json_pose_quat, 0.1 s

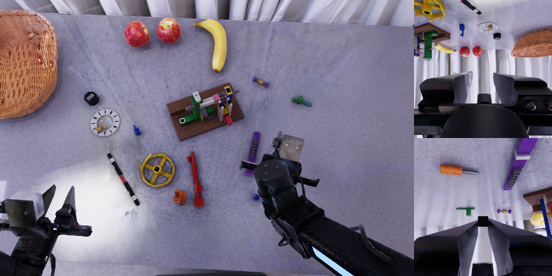R 346 -183 92, 75 -21 -62, 30 95 3, 12. L 256 283 191, 91 -9 -40, 10 100 0, 35. Camera 156 -5 766, 34 -1 -94, -3 -100 0
{"right": {"position": [0.346, -0.183, 0.092], "rotation": [0.430, 0.142, 0.890, -0.051], "gripper": 0.012}, "left": {"position": [0.256, 0.283, 0.191], "rotation": [0.545, 0.042, 0.837, -0.025], "gripper": 0.035}}

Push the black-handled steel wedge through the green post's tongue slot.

{"right": {"position": [0.357, -0.117, 0.105], "rotation": [0.481, -0.014, 0.876, 0.038], "gripper": 0.000}, "left": {"rotation": [0.545, 0.042, 0.837, -0.026]}}
